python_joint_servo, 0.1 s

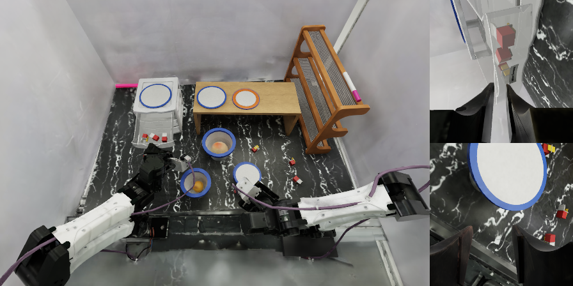R joints 96 63 30 -42 50 35, 101 -130 87, 75 24 -62, 59 -67 45, 49. L joints -35 46 12 11 -35 75, 271 262 146, 94 3 -33, -33 -1 -94, 11. Camera -122 11 846, 51 2 -86, 0 -100 -2
right.servo_j([1.680, 1.094, 0.530, -0.732, 0.879, 0.610])
right.gripper.move(0.049)
left.servo_j([-0.615, 0.800, 0.203, 0.188, -0.607, 1.313])
left.gripper.move(0.011)

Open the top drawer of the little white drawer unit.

right.servo_j([1.475, 0.930, 0.528, -0.720, 0.590, 0.768])
right.gripper.move(0.051)
left.servo_j([-0.632, 0.780, 0.188, 0.169, -0.620, 1.294])
left.gripper.move(0.034)
